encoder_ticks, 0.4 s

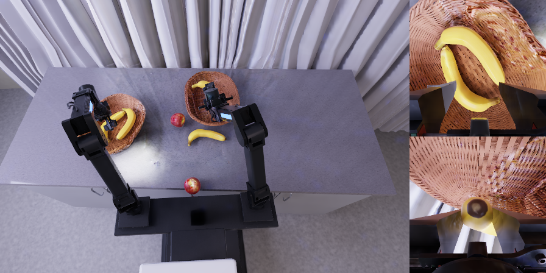R joints 21 121 71 9 21 -3, 519 -117 110, 78 -6 -62, -11 96 -24, 35. L joints 22 119 91 -53 10 -95, 414 389 127, 22 -8 -97, -88 -45 -16, 65. Camera -199 -49 1052, 47 0 -88, -5 -100 -2
2284,3420,2857,2148,2282,2018,35,2294,3403,3089,1449,2157,972,65

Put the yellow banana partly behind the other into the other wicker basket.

2277,3377,2809,2169,2178,1940,0,2259,3346,3015,1503,2171,1145,66
